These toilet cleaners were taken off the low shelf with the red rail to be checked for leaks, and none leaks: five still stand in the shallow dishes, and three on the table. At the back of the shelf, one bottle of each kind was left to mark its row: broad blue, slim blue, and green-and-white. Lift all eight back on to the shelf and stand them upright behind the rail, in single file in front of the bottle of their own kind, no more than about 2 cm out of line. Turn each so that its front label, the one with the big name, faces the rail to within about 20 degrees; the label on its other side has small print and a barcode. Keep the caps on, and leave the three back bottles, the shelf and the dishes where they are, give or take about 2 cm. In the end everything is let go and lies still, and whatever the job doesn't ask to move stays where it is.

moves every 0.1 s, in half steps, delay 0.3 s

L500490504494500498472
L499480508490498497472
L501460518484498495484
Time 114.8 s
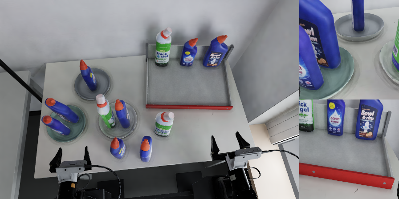C568 R570703296488520597599496513094 L424709286491528595599508507094

L502438528482498495500
L501430542483496493500
L498430550483496493500
L497432562483496493500
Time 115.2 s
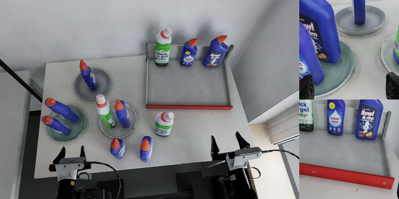C568 R570703296488520597599496513094 L424709286490535593599508508068

L496434570483496493500
L498436576487496493500
L498438580490496495500
L499448566494498496500
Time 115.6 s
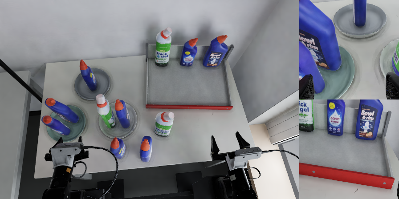C568 R570703296488520597599496513094 L424699295490548587599506509068

L499448566496498498500
L500448570
L500444576500498498500
L501440580
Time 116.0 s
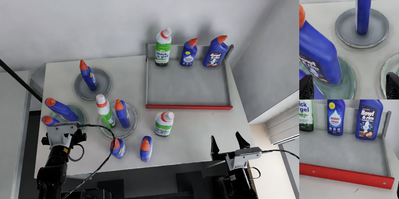C568 R570703296488520597599496513094 L423692306489555583599504511068

L501438582
L499438582506500498500
L501450556506500498500
L501454556506498498500
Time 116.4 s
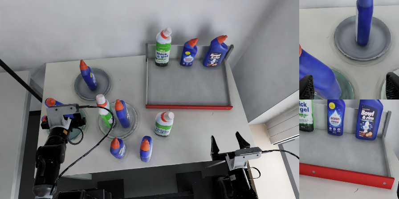C568 R570703296488520597599496513094 L422687319488558580599504512068

L501454564508498499500
L500452568508498499500
L504462571506500498500
L506470573506500496500
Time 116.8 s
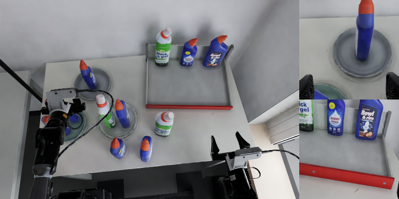C568 R570703296488520597599496513094 L422684330488559580599503513068

L514492569502500496500
L519508564500500496500
L517492539
L518492526504502498500
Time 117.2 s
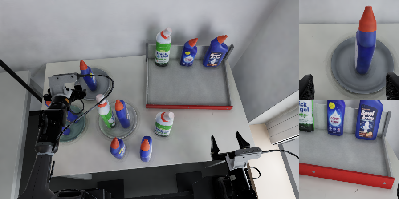C568 R570703296488520597599496513094 L421685341488561578599502514068

L521490518504504498500
L523494518502504498500
L521490516502504498500
L519480514506502498500
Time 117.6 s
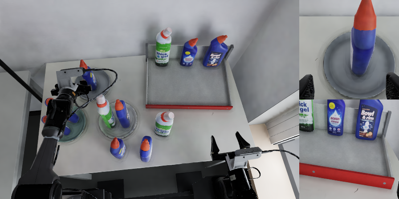C568 R570703296488520597599496513094 L423695349489567573599501514068

L515472509508502499500
L515466507508502499500
L514464505508502501500
L514464503510502501500
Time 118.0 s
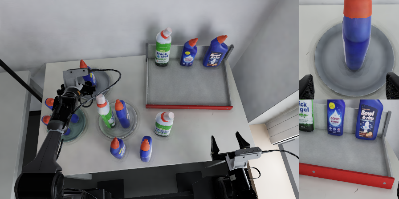C568 R570703296488520597599496513094 L426702351490572569599501513068

L512462503510502501500
L510464501508502499500
L510466501508502499500
L510460499508502499500
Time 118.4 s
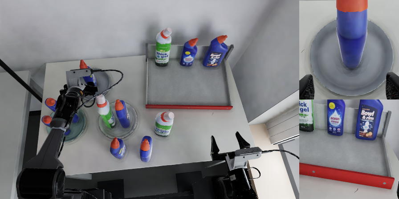C568 R570703296488520597599496513094 L427705352491573568599502512068

L508456499510500499500
L508452499510500499500
L506452498510500499500
L506452498510502501500
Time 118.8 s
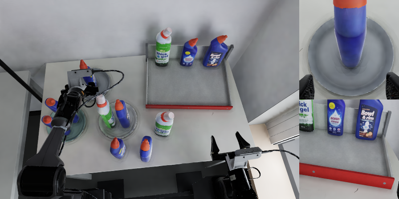C568 R570703296488520597599496513094 L427707352491574567599502512068

L506452498510502501500
L504454498510502501500
L502462500508500501500
L502478500
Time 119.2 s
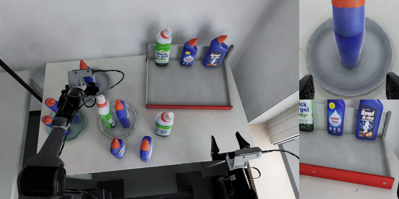C568 R570703296488520597599496513094 L428706352491574567599501512068

L500492500
hold
hold
hold
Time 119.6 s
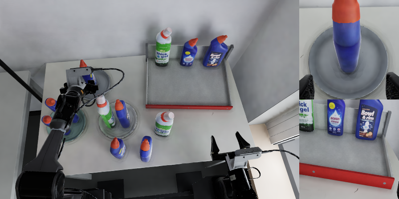C568 R570703296488520597599496513094 L428701352491571570599501511067

L497510516
L495518534
L493534556498500500500
L492546568
L491540555
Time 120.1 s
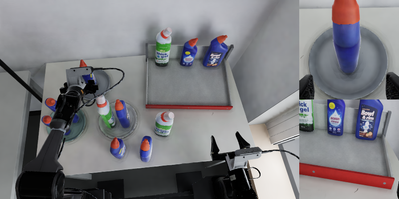C568 R570703296488520597599496513094 L428701353491571570599501511067

L490534549498500498500
L490528543
L491524541498500498500
L491522535
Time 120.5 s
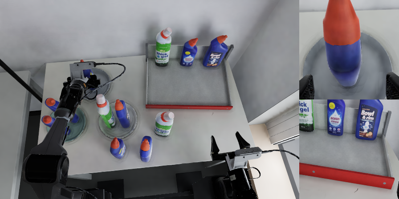C568 R570703296488520597599496513094 L428707362491572569599502511067

L494516528
L494512522
L495510518498498498500
L493508517
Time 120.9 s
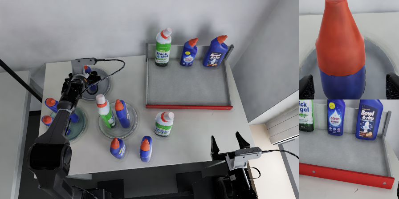C568 R570703296488520597599496513094 L427711368492573568599502510067

L493508515
L493508513
L493506509
L494502505
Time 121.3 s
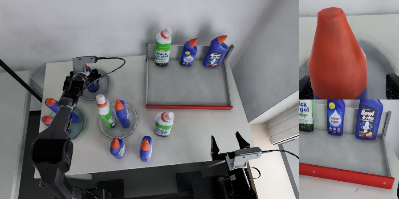C568 R570703296488520597599496513094 L427713371492574567599502510067

L494500502
L496498502
L496496502
L496496500
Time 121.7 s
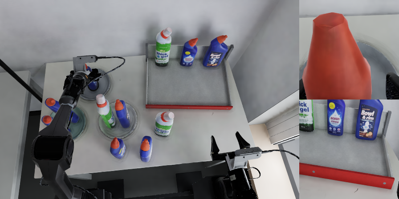C568 R570703296488520597599496513094 L427715373492574567599502510067

L496496500
hold
hold
hold
hold
